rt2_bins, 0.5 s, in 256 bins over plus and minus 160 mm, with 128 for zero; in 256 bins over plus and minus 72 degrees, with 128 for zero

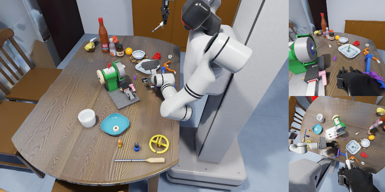R 197 -254 396, -2 9 -100, 30 -95 -9, 16. L 278 -147 74, 32 -72 -61, -91 -42 1, 27. Camera 158 725 807, 11 -70 -71, -99 -15 -1

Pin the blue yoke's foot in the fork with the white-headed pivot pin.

0 128 128 128 128 128 128 255 89 94 126 137 132 112 146
